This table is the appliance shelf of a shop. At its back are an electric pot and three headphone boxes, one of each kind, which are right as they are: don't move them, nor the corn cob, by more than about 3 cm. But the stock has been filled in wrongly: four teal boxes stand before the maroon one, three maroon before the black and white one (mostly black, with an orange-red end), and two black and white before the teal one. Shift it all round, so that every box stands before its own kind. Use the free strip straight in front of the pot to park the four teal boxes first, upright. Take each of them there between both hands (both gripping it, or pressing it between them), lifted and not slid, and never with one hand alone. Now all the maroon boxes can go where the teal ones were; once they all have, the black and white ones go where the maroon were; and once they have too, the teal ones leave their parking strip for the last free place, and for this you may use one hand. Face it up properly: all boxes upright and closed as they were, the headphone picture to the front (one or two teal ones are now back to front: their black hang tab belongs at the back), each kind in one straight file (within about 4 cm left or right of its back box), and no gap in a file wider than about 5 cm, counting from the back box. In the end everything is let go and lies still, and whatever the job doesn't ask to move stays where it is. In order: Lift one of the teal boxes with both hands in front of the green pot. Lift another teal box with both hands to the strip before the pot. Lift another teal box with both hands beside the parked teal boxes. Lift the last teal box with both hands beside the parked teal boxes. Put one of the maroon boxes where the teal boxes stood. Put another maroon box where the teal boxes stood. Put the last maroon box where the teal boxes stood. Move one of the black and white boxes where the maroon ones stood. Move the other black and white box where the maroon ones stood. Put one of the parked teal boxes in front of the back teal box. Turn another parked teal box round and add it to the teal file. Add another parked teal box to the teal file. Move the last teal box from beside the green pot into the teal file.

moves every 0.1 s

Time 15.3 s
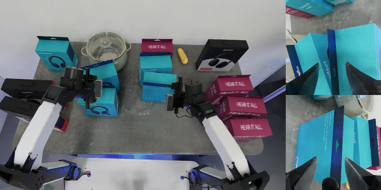C564 R541675344455564563504431572040 L464673346535579550494555417041

R554494511502500500500 L565508520503500497500
R548504516501500500500 L562512524504501497500
R542511519 L559515528505501497500
R531524524500500499500 L554522534506502497500
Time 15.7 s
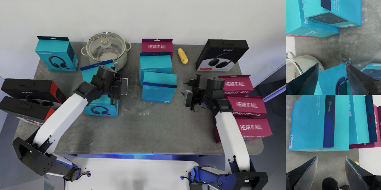C564 R558677349456563564506431572040 L486679353538577552493558419041

R522529528500500500500 L549527538506503497500
R509533528499499500500 L538530536506504496500
R500533526 L529530532506505496500
R493526519499499500500 L521524522504505497500
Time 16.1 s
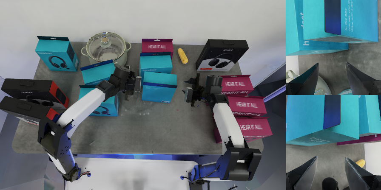C564 R563691359455565562506433574040 L502692366544571555492564423041

R490519513 L517521513502504499500
R494509507 L509510506501503500500
R499504504 L505503502
R502501503 L502499501
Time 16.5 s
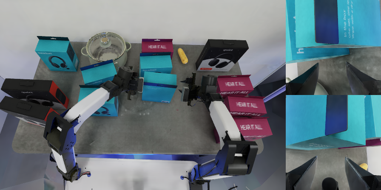C564 R560694361454564561506433574040 L505696369545571554491564424041

R502502502
R502501501
hold
hold
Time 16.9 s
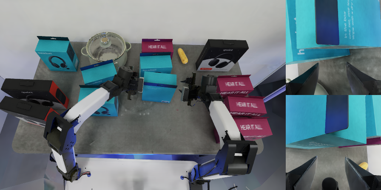C564 R561694361455565562506434574040 L506696369546571554490565424041

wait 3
R493499502 L508500500
R486499503 L516500500
R482499502 L520500498
R483499502 L517501498
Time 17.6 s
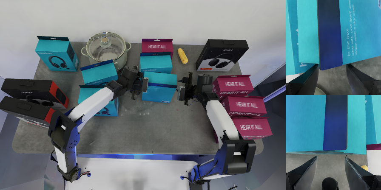C564 R556694362456565562506434575040 L511695369546570554489565425041

R482497499500497503500 L517499494499502498500
R477495495500493505500 L523497487499507494500
R473495491499490507500 L528496483498509493500
R468494489499488508500 L532495480497511492500
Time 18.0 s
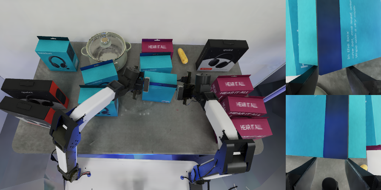C564 R555694363457566562506434574040 L512695370545570556490566425041

R469482489499488509500 L531483480497511492500
R470470489499489508500 L530471481497510493500
R475470472500488509500 L532470464498509492500
R479475454502488509500 L534475448500508491500
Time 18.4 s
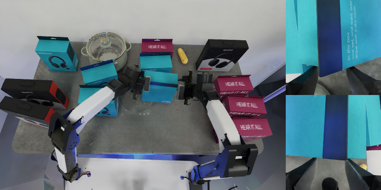C564 R555689358458567561506435576040 L512690365544572555490564424041

R481481436501488509500 L535480429499507491500
R482481429501487509500 L533480423500507490500
R478480427502487509500 L526480420500506490500
R474482428502488510500 L520481421499506490500
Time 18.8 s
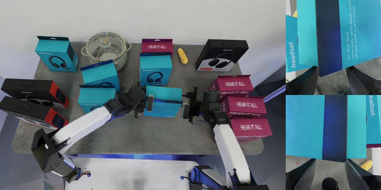C564 R557686334458568560505435576040 L514687340543571556491565424041

R462484436502489510500 L507484429499506491500
R455485444502490509500 L497487436498506491500
R441484457502490510500 L484489448498507491500
R432483466502491510500 L475490455498508490500
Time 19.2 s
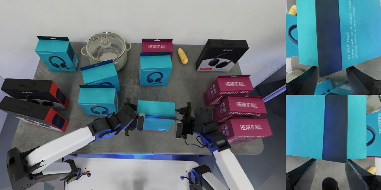C564 R545685316457568559502435576040 L502686320541571557492565424041

R420483477502491511500 L465491467498509491500
R413482484503491512500 L459492475498509491500
R409482491503491512500 L457493482499511490500
R408482493502491512500 L458494485499512490500
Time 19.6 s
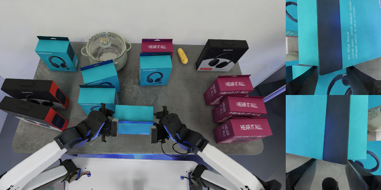C564 R520686312456568558499435576040 L476686315540572557494564424041

R408483495501491512500 L459495488500513490500
R408485495501491512500 L460497490501514490500
R410487496501491512500 L462498492502514489500
R411488496501491512500 L463498494504513489500
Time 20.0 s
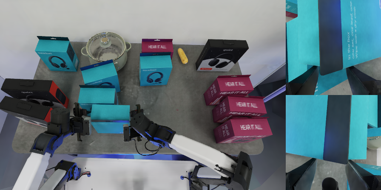C564 R493689314454568557496434575040 L450689316539572558498563423041

R420488495500491512500 L471497496504511489500
R430488494500491512500 L480496498505510489500
R449492492500492512500 L499500498505510489500
R463496491500493512500 L512503498505510489500
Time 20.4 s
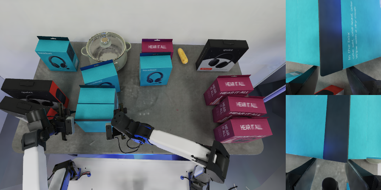C564 R478692316453568556495434575040 L434693317537572559499564423041

R473499489500493511500 L522507496504510488500
R477501489500493511500 L525508495503510488500
R477494489500492511500 L526500495503509488500
R478493487498491509500 L526498492500509488500
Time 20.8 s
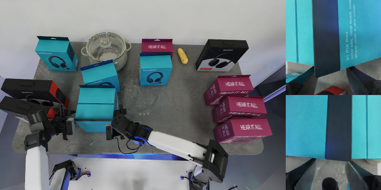C564 R477695316452565559498432574040 L434696319537569562498567426041

R478493486498491508500 L526498491499509488500
R478493486497491508500 L526498490499509488500
R478492486497491508500 L526498490499509488500
R478493486498491508500 L526498491499509488500
R478493486497491508500 L526498491499509488500
R478492486497491508500 L526498490499509488500
R490494489498493506500 L513500492499507492500
R502496492498494504500 L499503494498505495500
R517499496499496501500 L493497487497503496500
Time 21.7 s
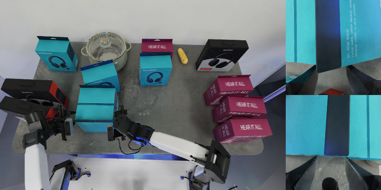C564 R479695315449565556497434575040 L433696317542569559499566425041

R531500505501500498500 L488490480498501500500
R542499518501502496500 L486476483497499502500
R546496526500501496500 L486467489496498503500
R547493531499499497500 L492463508495497502500
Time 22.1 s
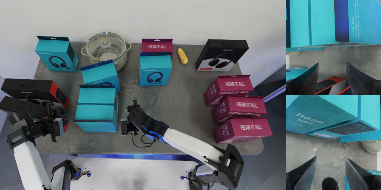C564 R495693323453567558497434575040 L426685315538571559498565424041

R546493532499497497500 L498465522492497501500
R546492533499496498500 L515470537491496499500
R546491533499496498500 L530475543491495498500
R544489534500496500500 L542480545492495497500
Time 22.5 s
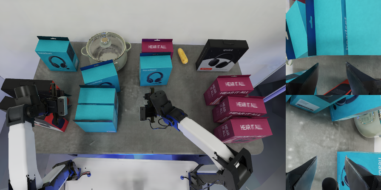C564 R514690337454569556496435576040 L434673331538576553497558419041

R543488534500496500500 L545483546493495497500
R543489534500496500500 L549488545494494497500
R543491534500495500500 L550491545495494498500
R543493535500495501500 L551494545496494497500
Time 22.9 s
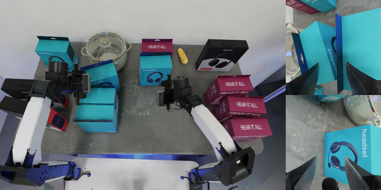C564 R532686353453568556496435576040 L454669350538579549500553415041

R542493535500495501500 L550498545496494497500
R541494537500495501500 L551504545497495497500
R540495537499495502500 L551509544498495498500
R537499539499495502500 L550514544499496498500
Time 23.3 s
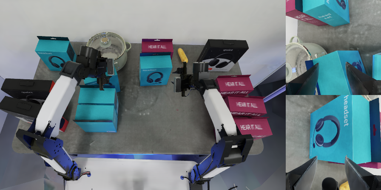C564 R550683369451567556496434575040 L475671368539579548504550414041

R535502540500495502500 L550518545500497497500
R525509541500495502500 L546525545502498496500
R518514543499495502500 L544531544503499496500
R503518539499495502500 L535534539504501497500
